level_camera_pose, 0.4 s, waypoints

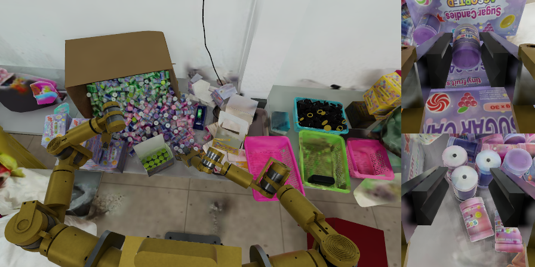R -92 1179 552, -34 74 57, 86 0 51, 40. L -476 1052 521, -38 93 2, -6 0 -100, 26. Camera 1243, 1 87 49, 100 -2 0
R477795388466574557586500551040 L381763380462593502494500400026

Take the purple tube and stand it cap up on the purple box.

R476799388465574558586501551040 L380768381464593503495501400000
